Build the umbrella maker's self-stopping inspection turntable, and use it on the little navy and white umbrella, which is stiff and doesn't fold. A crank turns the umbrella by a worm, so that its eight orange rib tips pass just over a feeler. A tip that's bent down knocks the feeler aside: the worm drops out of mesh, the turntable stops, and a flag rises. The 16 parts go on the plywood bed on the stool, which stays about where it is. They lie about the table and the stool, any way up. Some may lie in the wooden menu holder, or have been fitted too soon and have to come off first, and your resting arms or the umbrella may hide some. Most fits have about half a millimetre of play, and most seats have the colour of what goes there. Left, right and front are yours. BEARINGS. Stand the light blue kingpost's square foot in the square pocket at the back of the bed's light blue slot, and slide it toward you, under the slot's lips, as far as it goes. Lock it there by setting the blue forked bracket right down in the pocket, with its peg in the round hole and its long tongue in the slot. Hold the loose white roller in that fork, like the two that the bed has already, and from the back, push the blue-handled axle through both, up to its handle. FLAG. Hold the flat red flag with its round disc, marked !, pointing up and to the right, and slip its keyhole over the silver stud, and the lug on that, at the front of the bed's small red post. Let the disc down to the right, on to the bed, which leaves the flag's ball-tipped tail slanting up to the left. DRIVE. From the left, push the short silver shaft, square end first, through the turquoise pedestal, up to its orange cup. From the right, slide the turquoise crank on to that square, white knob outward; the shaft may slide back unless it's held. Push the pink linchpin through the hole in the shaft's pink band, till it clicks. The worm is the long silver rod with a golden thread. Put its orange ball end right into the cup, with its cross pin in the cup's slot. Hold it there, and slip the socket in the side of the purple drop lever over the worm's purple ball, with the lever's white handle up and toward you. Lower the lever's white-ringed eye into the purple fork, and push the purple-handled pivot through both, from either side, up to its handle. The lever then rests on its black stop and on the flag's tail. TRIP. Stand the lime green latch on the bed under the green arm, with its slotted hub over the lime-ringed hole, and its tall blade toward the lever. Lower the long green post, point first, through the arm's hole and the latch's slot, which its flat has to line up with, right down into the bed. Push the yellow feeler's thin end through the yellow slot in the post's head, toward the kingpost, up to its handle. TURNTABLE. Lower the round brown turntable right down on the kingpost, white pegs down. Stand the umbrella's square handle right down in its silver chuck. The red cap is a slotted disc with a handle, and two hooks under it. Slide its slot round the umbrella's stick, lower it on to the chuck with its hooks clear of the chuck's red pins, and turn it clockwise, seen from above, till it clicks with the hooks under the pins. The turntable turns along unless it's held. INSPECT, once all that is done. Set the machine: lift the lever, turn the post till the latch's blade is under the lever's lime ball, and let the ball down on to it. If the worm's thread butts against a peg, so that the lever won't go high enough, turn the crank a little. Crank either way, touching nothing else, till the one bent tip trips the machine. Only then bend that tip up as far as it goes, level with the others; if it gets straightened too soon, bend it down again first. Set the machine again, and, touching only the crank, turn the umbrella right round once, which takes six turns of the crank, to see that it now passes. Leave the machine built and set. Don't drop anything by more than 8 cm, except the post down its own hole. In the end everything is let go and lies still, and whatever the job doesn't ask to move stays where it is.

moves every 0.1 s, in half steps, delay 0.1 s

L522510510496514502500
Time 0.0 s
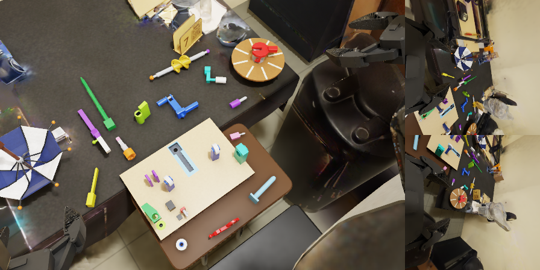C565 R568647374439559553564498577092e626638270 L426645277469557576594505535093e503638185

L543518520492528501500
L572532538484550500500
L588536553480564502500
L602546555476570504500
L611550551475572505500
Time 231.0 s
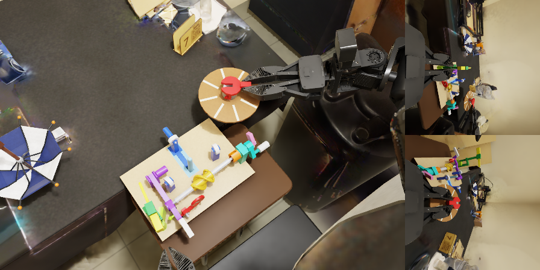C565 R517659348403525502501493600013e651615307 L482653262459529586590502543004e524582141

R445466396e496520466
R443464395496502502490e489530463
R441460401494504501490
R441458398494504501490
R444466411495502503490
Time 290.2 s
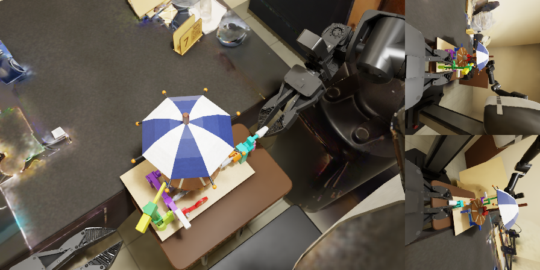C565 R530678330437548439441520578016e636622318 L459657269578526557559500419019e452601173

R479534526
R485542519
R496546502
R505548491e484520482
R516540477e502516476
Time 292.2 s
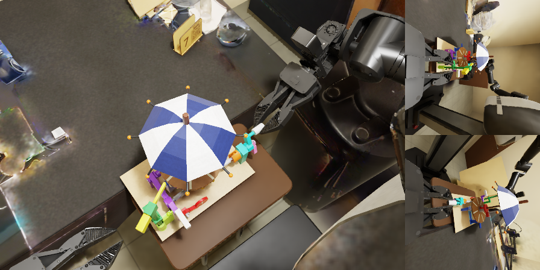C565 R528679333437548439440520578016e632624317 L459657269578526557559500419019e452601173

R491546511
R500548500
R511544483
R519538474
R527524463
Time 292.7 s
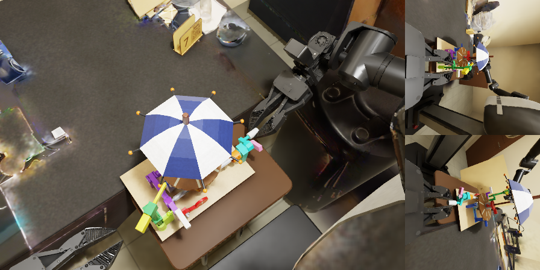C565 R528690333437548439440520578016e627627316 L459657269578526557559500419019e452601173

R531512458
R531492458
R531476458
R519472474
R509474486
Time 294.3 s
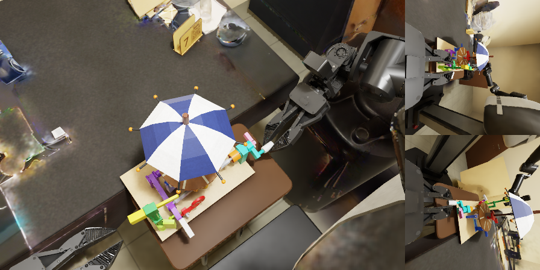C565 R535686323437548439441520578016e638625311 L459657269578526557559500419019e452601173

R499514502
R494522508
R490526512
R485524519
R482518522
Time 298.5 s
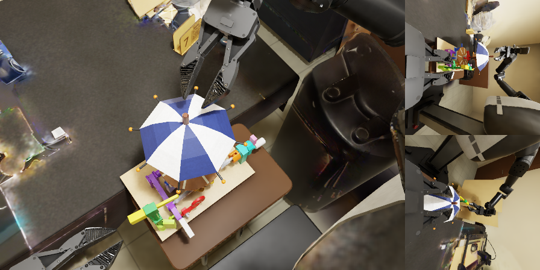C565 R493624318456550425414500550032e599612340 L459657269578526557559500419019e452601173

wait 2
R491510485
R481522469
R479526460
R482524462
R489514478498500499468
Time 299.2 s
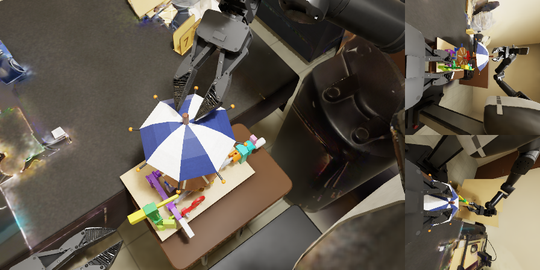C565 R489628313456550426414500551032e597614339 L459657269578526557559500419019e452601173

R498506490498500499468
R500500500500500500477
R500500500500500500489
R500500500500500500489
R500500500500500500489
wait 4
R498500499500514500490 L499480507
R497500500500526500490 L500460513499502502500
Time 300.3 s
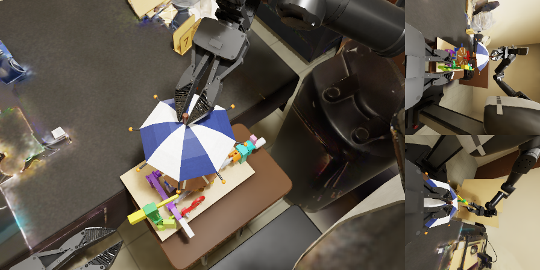C565 R488629312455550426415500552012e597615338 L459657269578526557559500419019e452600173

R501500498500530500490 L497438536495504506500
R502500501500532500490 L497428557492506509500
R503500500500532500490 L498434578491506518510
R501500498500532500490 L497444590490502522510
R501500498500530500490 L504478578491500521508
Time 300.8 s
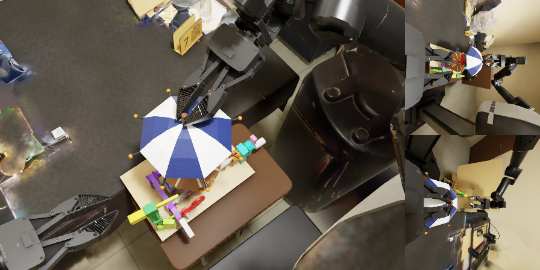C565 R487629312436550442433500574012e605620333 L459644282576537553558498418024e446591176

R501500498499530502490 L510508564493498518500
R500500500499532502490 L520522542497498507500
R501500498500532500490 L526516529e509538515
R501500498500530500490 L516512513e507526508
R501500498500530500490 L506500505
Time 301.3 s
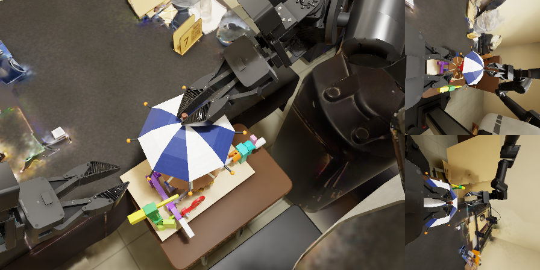C565 R487629313422550463457500590012e608627324 L462646294572546552559500419029e445596181

R500500500500530500490
R500500500499530502490
R501500498499518502490
hold
hold
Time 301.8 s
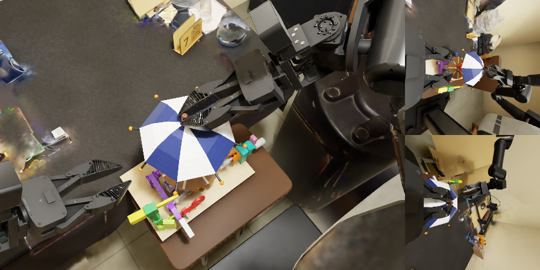C565 R487629313415550480477500597012e605634314 L462646294572546552559500419029e445597181

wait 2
L515510510
L531520522501502498500
L538520526
L535518526
L520510516500500500471
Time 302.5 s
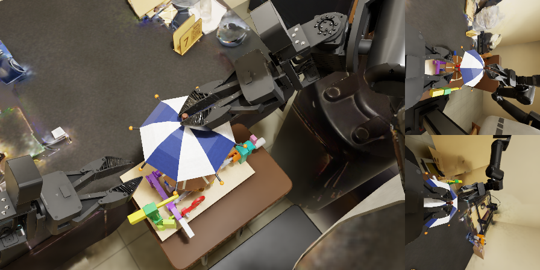C565 R487629313415550481478500597012e605634314 L467650297572546552558500419029e446601183

L509502505500500500471
L500498503500500500479
L499498502500500500493
L499500502500500500493
L500500503500500500493
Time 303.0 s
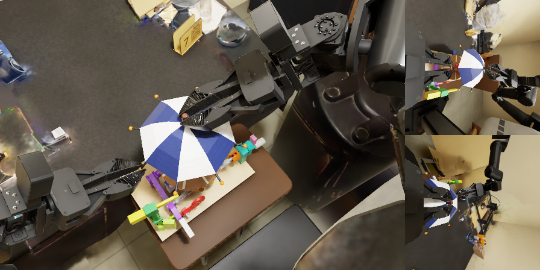C565 R487629313415550481478500597012e605634314 L469651299573546551558500418007e447603184

L500500503
L500498500
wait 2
L498494499
L496490499
L494486498
L494482498
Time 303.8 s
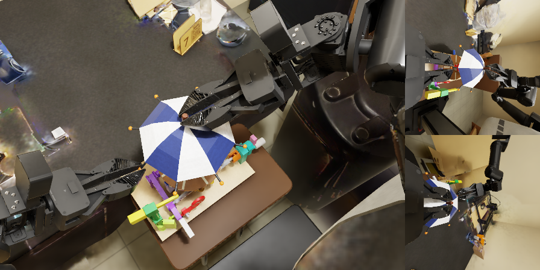C565 R487629313415550480478500597012e605634314 L469650298573546551558499419007e447602184

L494478498
L496478499
L497478500
L499476502
L500480503503500500514
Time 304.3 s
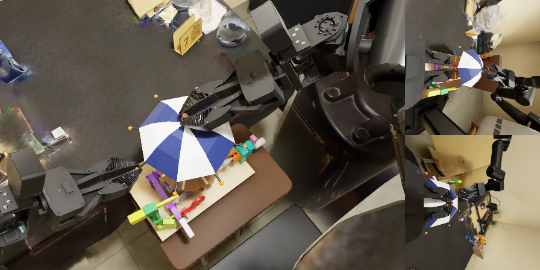C565 R487629313415550480477500597012e605634314 L468648298572547551558499419007e446600183

L503486503503500500510
L503488503503500500508
hold
hold
hold
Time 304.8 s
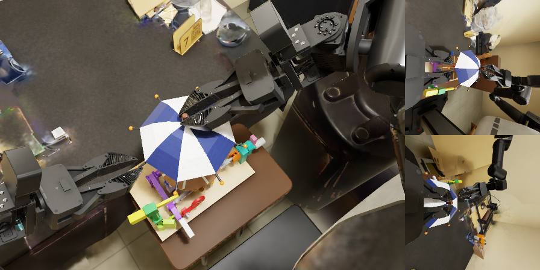C565 R487629313415550481478500597012e605634314 L468645298572546552558500419016e445599183

hold
L486492489
L471482479
L462482477
L468484479
L482492488
L493500497
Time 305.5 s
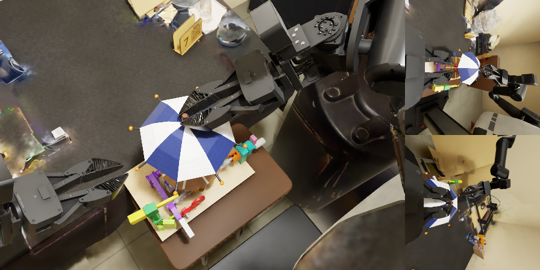C565 R487629313415550481478500597012e605634314 L462641294572545552558500419016e444594180

L498502499
hold
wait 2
R500498500500486500490
R500498497500474500490
R500500503501472498490
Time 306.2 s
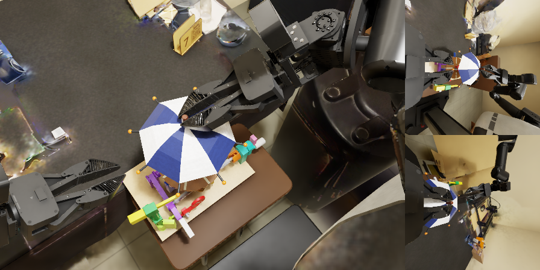C565 R487629312417549474471500596012e607632316 L461641294572546552558500419016e444594180

R500500503501472498490
R500500503500472500490
R500500503500472500490
R500500503501484498514
R499500504503496500510
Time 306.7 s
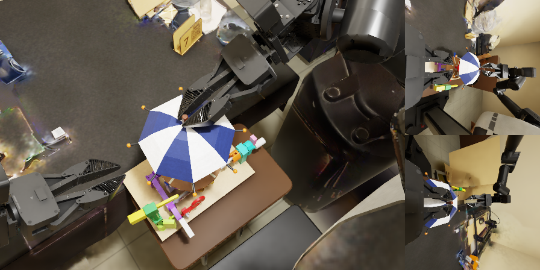C565 R487629312426550455448501586012e609625327 L461641294572546552558500419016e444594180

R499498502502500501508
R499496502
R500496503
R499496504
R497496503
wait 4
R519488505 L503482484502504494500
R539476509 L504464467504508488500
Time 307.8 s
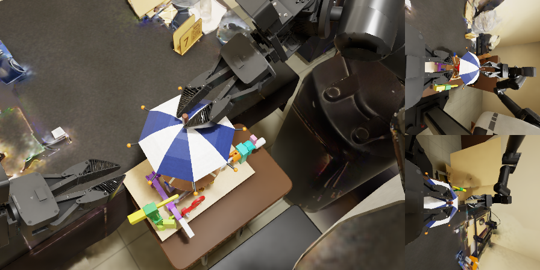C565 R488629312426550455448500585020e609624328 L462640293573545552558500418016e445594180

R560488467507490488500 L503494433509512482500
R572504424515480479500 L506528404515516476500
R560532394524464480500 L508566417509510479519
R548562393529454483500 L507576449507504488519
R539582401529448495500 L521554484503502493515e529558505
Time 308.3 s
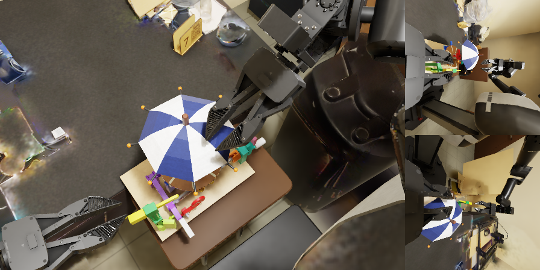C565 R502631298441564451434496575020e613618333 L464644276584528546548500412025e448597176

R532586413531444510500 L529534508501500496506e519538505
R530588434526454516518 L518510512
R524576448522460523518 L506502505
R517572463520466529514
R515570466520468532506
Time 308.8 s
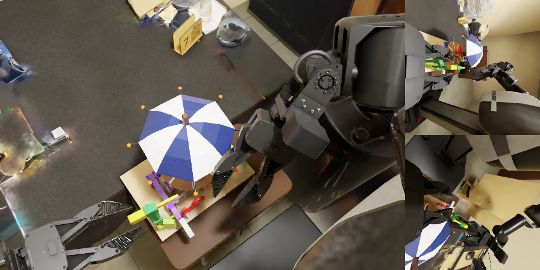C565 R506648281450568447414466537035e620612337 L468651276585525545547500412035e452605177

R513570474523470539500
R510568475524472543500
R509572482528474548500e533508475
R507568482530474552500e525512476
R505568491528478551500
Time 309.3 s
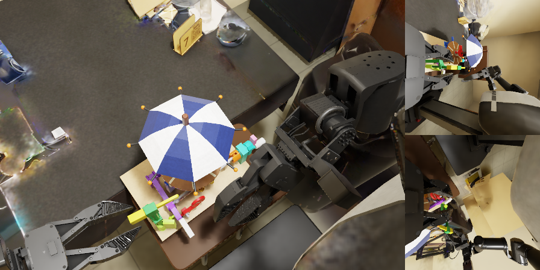C565 R506662275436556447433425501038e629613333 L468651276585525546547500412035e452605177

R501562496528480551500
R496560502528484551500
R492554504527486550500
R481554513523488547500
R469556526523492544500
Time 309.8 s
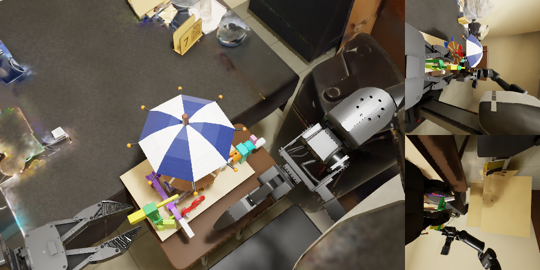C565 R503674275421533448480407470038e629616329 L468651276585525546547500412035e452605177

R465544518515496525500
R470532502503498505500
R480512496
R494506501
R504504498
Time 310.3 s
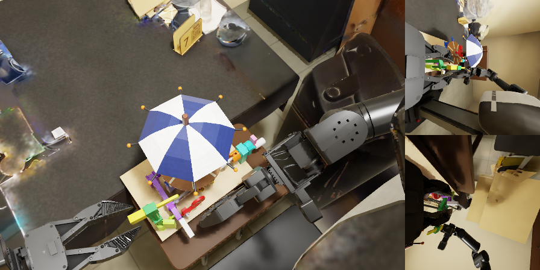C565 R496681278418524448496408462038e622622326 L468651276585525546547500412035e452605177

R503504497
R503504497
R503504497
R503502500
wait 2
R482504488500502500500 L517504511
R465508474499504502500 L535510521
R458508469 L545512521
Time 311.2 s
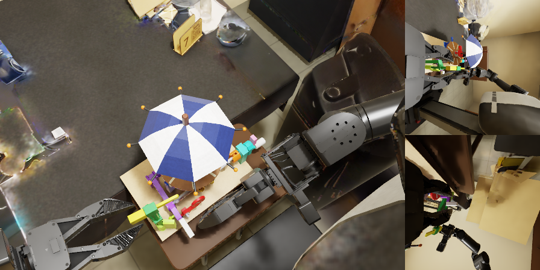C565 R494682277418525449496408462038e621623325 L470651277585526546548501412035e452605177

R465514474 L542512518
R479508488500502500462 L525506510500500500465
R493502497500502500462 L509502502500500500465
R499502502501500498471 L501502498499500502475
R500500500501500498485 L498502499497500500485
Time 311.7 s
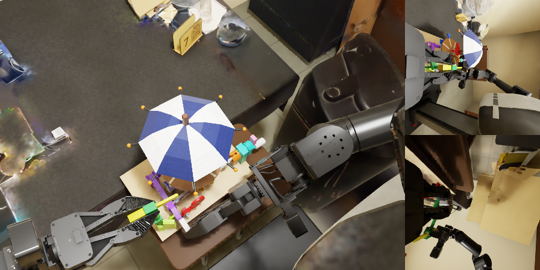C565 R488683272417524449496407463015e616627323 L476653280585525546547501412015e453607177

R500500500500500500485 L498502499498500499485
R500500500500500500485 L498502499500500500485
hold
hold
hold
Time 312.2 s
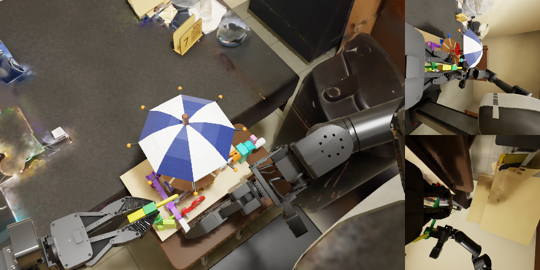C565 R488683272417524449496407463016e616627323 L476653280585525546547501412015e453607177

hold
R499488502492500494490
R497476503483500489490
R498470506482500488490
R497470507484500487490
R498470509484500487490
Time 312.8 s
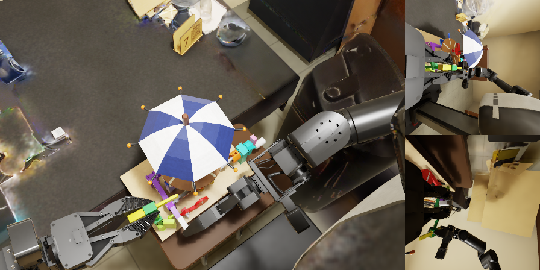C565 R487679273419525447489404473016e615626325 L476653280585525546547501412015e453607177

R497468510482500488490
R495470509483500489490
R495474509484498487490
R497484507492498494490
R497496503
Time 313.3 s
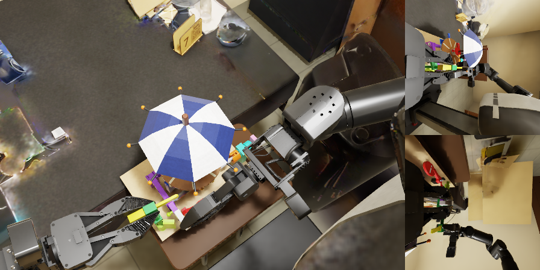C565 R487672275422526443478403487016e614624328 L476653280585525546547501412015e453607177

hold
hold
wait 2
L499502502500486500490
L499502502500474500490
L499502502498468499490
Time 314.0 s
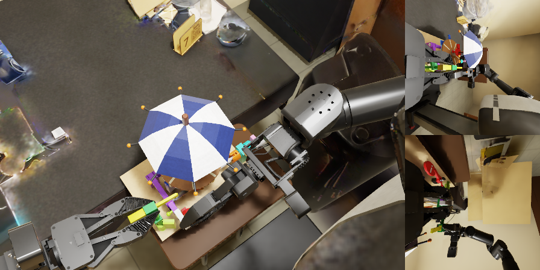C565 R486672275422526443478403487016e614623328 L476653281582525551552501415015e454605175

L497502500498468499490
L497502500498468499490
L498502499498470499490
L498502499498470499490
L497502500498470499490
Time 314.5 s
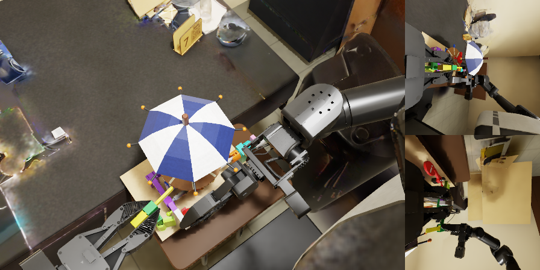C565 R486672275422526443478403487016e614623328 L476653281565525572574501433015e456595164

L498502499498470499490e545496457
L497502500498468499490e555504454
L497500500498468499490
L498502499497470497490
L498502499498482499490
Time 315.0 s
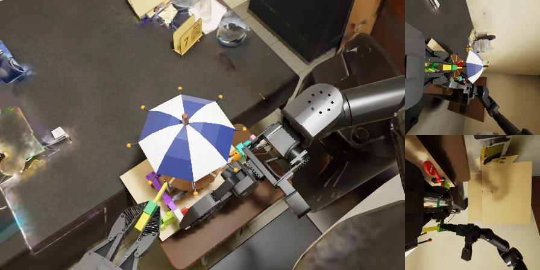C565 R486672275422525443478403487016e614623328 L475653282544525586589501455015e466593155

hold
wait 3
R500502500
R501504498502500501490
R501502498502500501514 L500500500498500499514
R500502500500502500510 L500500500498500499510
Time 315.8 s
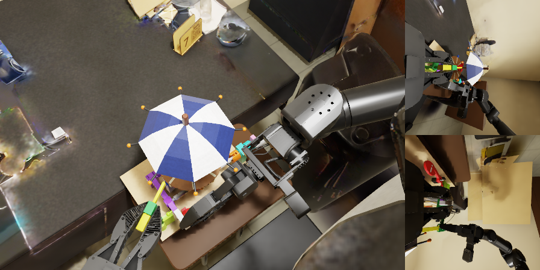C565 R486672275422525443479403486016e614624328 L475653282539526588591501459015e469593153

R502502501500502500508 L500500500500500500508
R504502498 L503492503
L503494503
L502496501
L502496501
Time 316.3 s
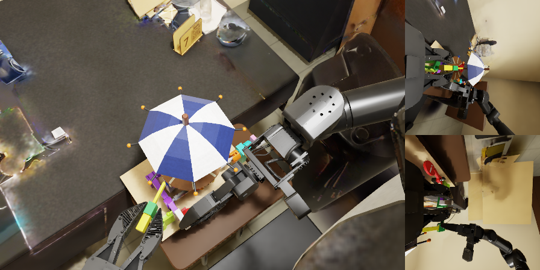C565 R486672275422525443479403486024e614623328 L474653281539526588592500460024e469592152

R516496513 L495492483
R532490524 L488488467
R534488528 L475486449
R528488523 L468484438
R516492513 L467488440
R505496504 L470488445
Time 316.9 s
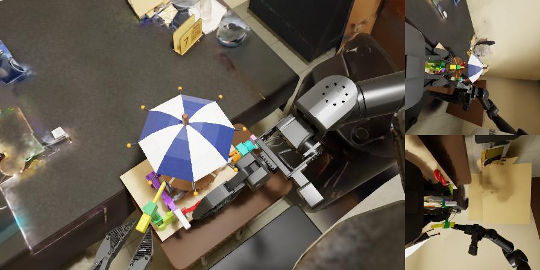C565 R493671280422526443478403486024e620620330 L471649271540525588591500459024e474588148

R498494499 L477490456
L481494466e526496487
L488498483e518502494
L492500494
hold
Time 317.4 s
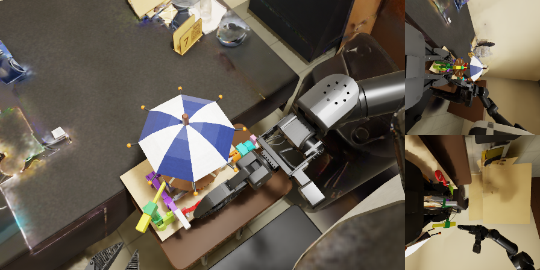C565 R493670280422525443479403486024e621619330 L467647263539526588591500459024e480586145

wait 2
R517494511494502495500
R532490524488504493500
R556508548483512486500
R575524563477516484500
R586536575475520483500
